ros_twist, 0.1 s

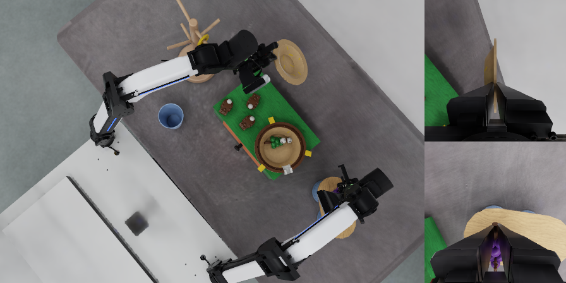R 472 -358 165, 22 -11 -97, -40 -92 1, 8. L 535 83 281, 72 -36 -59, 53 -27 81, 4. Camera 176 -70 1286, 7 9 -99, 75 -66 0

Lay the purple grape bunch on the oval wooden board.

right_twist: {linear: {x: 0.002, y: -0.001, z: -0.034}, angular: {x: 0.01, y: -0.03, z: 0.02}}
right_gripper: {position: 0.004}
left_twist: {linear: {x: 0.000, y: 0.000, z: 0.000}, angular: {x: 0.00, y: 0.00, z: 0.00}}
left_gripper: {position: 0.000}
